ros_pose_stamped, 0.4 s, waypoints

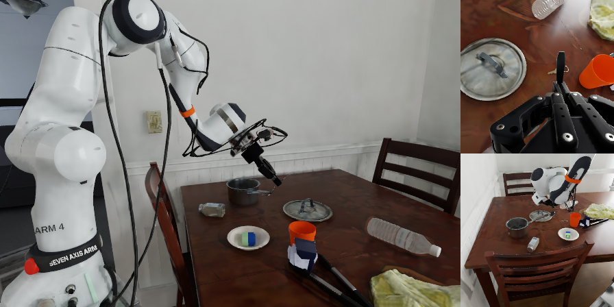R 627 -119 174, 25 -63 -73, -86 -49 14, 7. Camera -110 -617 494, 69 69 -23, 70 -71 -3
pose: {position: {x: 0.6271, y: -0.1190, z: 0.1741}, orientation: {x: 0.818, y: -0.444, z: 0.279, w: 0.235}}
gripper: {position: 0.0065}

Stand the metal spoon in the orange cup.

pose: {position: {x: 0.5535, y: -0.2777, z: 0.1868}, orientation: {x: 0.650, y: -0.521, z: 0.421, w: 0.359}}
gripper: {position: 0.0000}
